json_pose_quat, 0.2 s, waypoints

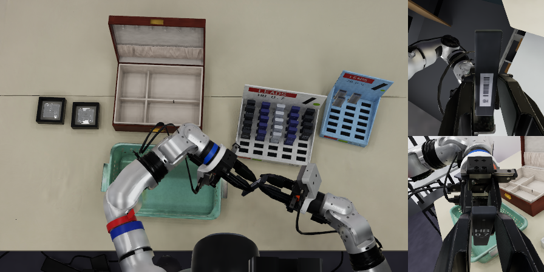R 236 -85 217, 38 92 -7, 84 -38 -39, 19. L 236 -61 191, -50 -81 -32, 85 -37 -38, 19. Camera 1 35 1367, 28 1 -96, 3 -100 0
{"right": {"position": [0.236, -0.085, 0.217], "rotation": [0.485, -0.677, -0.277, -0.479], "gripper": 0.019}, "left": {"position": [0.236, -0.061, 0.191], "rotation": [0.174, 0.611, 0.534, -0.558], "gripper": 0.019}}

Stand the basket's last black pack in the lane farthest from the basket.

{"right": {"position": [0.237, -0.085, 0.217], "rotation": [0.486, -0.677, -0.277, -0.479], "gripper": 0.008}, "left": {"position": [0.234, -0.061, 0.192], "rotation": [0.173, 0.612, 0.534, -0.558], "gripper": 0.060}}
